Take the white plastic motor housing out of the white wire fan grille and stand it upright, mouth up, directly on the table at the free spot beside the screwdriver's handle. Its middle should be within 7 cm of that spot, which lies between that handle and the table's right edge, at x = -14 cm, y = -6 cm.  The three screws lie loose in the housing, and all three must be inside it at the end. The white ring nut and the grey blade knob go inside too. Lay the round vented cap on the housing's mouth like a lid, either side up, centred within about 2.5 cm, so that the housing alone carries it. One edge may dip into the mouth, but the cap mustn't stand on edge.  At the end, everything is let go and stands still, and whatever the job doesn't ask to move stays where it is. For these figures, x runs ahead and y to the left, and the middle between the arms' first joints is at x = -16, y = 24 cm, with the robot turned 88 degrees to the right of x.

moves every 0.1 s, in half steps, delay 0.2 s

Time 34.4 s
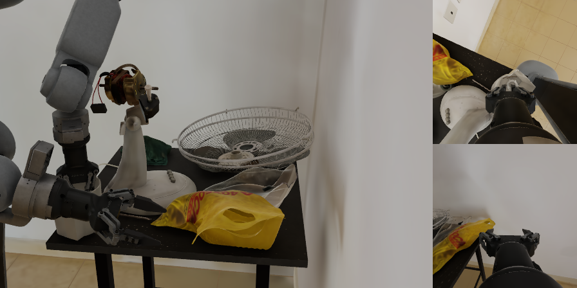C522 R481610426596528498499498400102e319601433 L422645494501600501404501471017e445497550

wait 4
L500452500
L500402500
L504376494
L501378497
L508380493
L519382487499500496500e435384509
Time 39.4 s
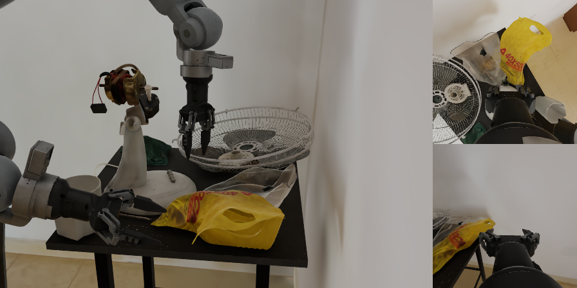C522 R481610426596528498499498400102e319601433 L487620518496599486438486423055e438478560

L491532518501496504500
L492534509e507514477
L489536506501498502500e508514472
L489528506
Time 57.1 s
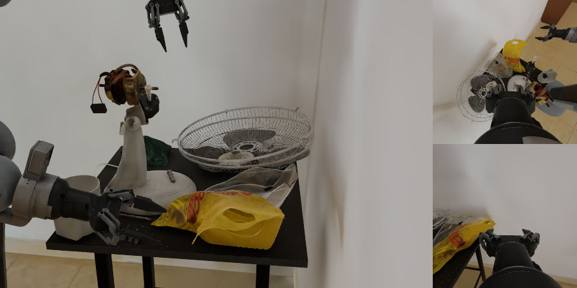C522 R481610426596528498499498400102e319601433 L478559547525594478413512452054e385441588

L537530530504494499500
L534534527504496501500
L539544527503496501500
L542556532503496501500
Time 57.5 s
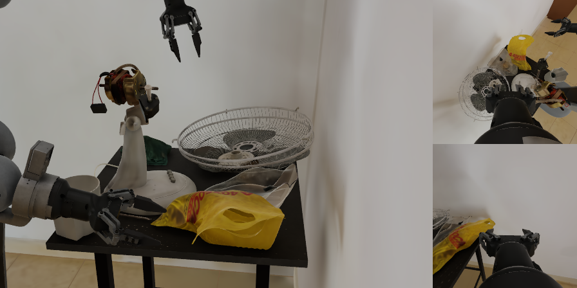C522 R481610426596528498499498400102e319601433 L485567553526595481415513450054e394443585

L532538525
L527540525503498501500
L532550527e546528497
L535562530501496504500
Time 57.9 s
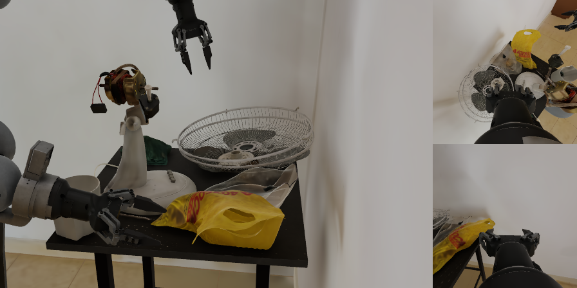C522 R481610426596528498499498400102e319601433 L492576557525595483415514449054e403448584

L525542525
L526542521
L528554522501500502500
L526568527
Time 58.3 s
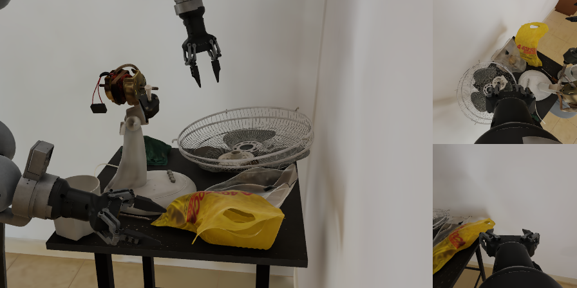C522 R481610426596528498499498400102e319601433 L498585562524596484416513448054e412454584

L521544518e529538518
L523542518501500502500e528540520
L525554519
L527568523499502503500
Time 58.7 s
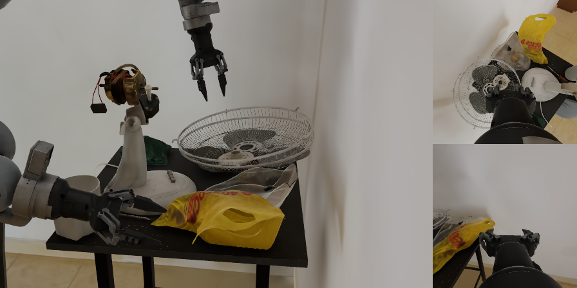C522 R481610426596528498499498400102e319601433 L502597565522596485415511448054e420462586

L518546517
L521544518501500502500
L525554519
L525566523501500504500
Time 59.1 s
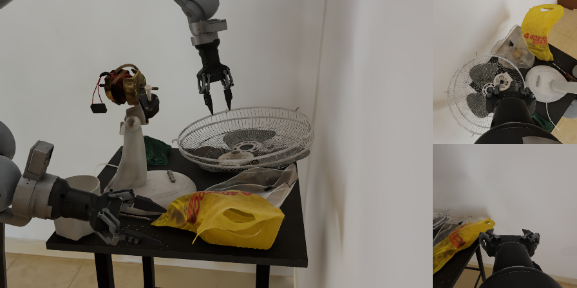C522 R481610426596528498499498400102e319601433 L506607569520597484414510449054e427471587

L519546519
L521534518500500500500e517540513
L520532515e515540514
L513534515499500503500
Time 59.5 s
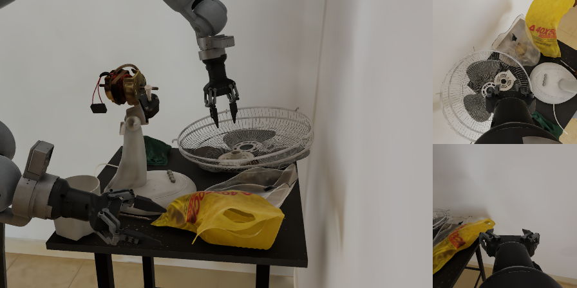C522 R481610426596528498499498400102e319601433 L509618572518597484414508450054e432480586

L512526511
L514518510
L509516508
L506514506
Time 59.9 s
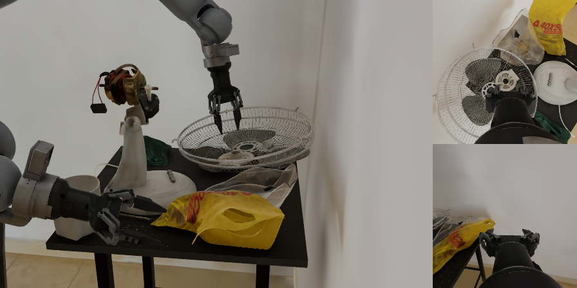C522 R481610426596528498499498400102e319601433 L511624574517597484414507450054e435485587

L506512506
L506512506
L506512506501500502500
L506510504
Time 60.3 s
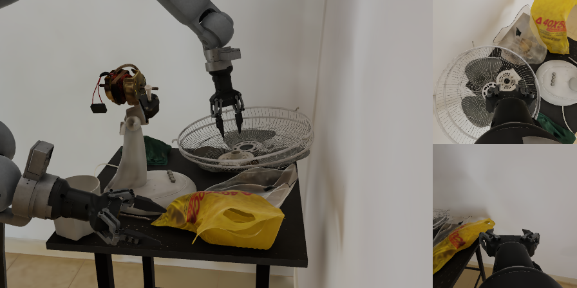C522 R481610426596528498499498400102e319601433 L512627575517597484414507450054e436488587

L506504504
hold
hold
hold
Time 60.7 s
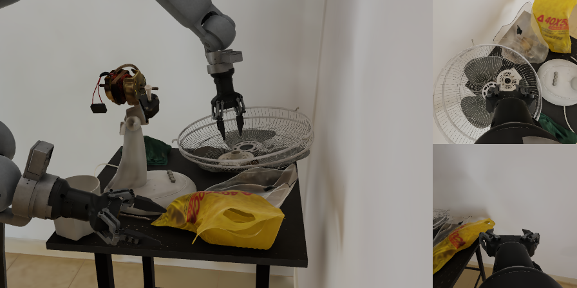C522 R481610426596528498499498400102e319601433 L512628575516597484414506450054e437491586

L504520494501500497500
L508540487503500497500
L504546486
L506538492
L509532497
L509532495
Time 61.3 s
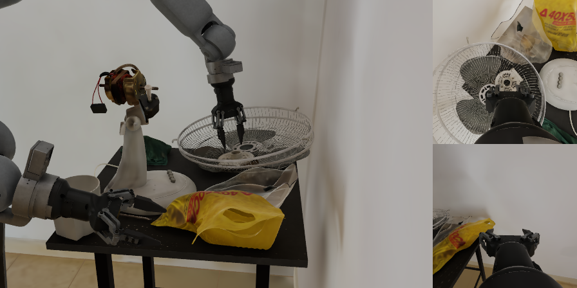C522 R481610426596528498499498400102e319601433 L513636574517597485414508450054e439495584

L507520496500500500460
L506506498502500499460
L504498501501500497460
L502498499499500498468e498500507
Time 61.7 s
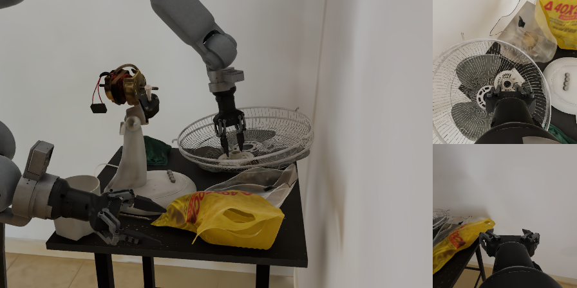C522 R481610426596528498499498400102e319601433 L514640573517598486414508450033e441499583

L500498500498500501468
L500498500500500500468
L497476503
L489456504
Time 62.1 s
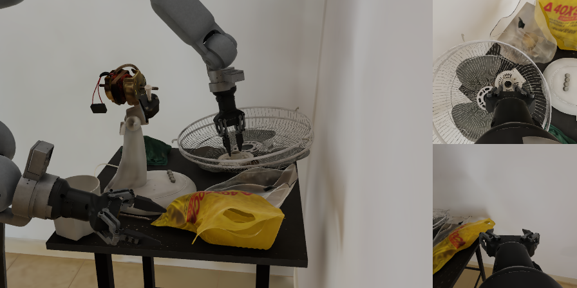C522 R481610426596528498499498400102e319601433 L515640572517597485414508450033e440498584

L483426493
L471414482
L478446484e473454522
L488484496e489490518
